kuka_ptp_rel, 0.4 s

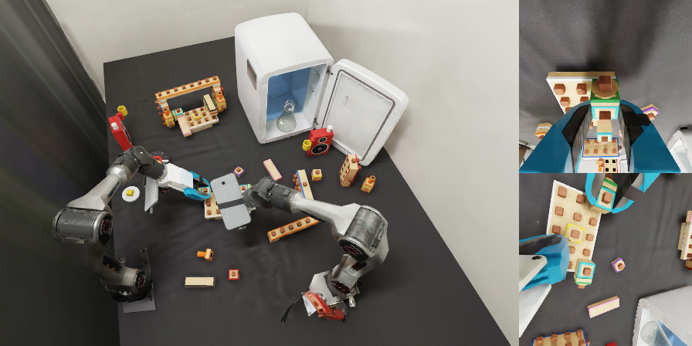R joints 37 90 -63 0 38 79, 252 17 55, 30 37 -88, 86 29 41, 0. L joints 66 93 -60 -35 59 50, 305 115 77, 6 -51 -86, 99 11 1, 29. Camera -191 -45 1030, 51 -3 -86, -3 -100 1

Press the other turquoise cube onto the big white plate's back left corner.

L: PTP_REL {A1 0.11, A2 0.16, A3 0.41, A4 -0.20, A5 -0.42, A6 0.48}
L: GRIP(0.0)
